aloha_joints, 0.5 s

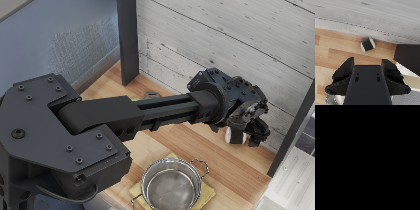R joints -13 19 14 13 42 -35, 378 -69 78, 29 7 -95, 19 -98 -1, 55. Camera 30 -175 610, 47 36 -80, 61 -80 0
[-0.228, 0.338, 0.237, 0.235, 0.737, -0.611, 0.99]

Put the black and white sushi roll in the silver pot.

[-0.204, 0.410, 0.183, 0.242, 0.683, -0.603, 1.00]
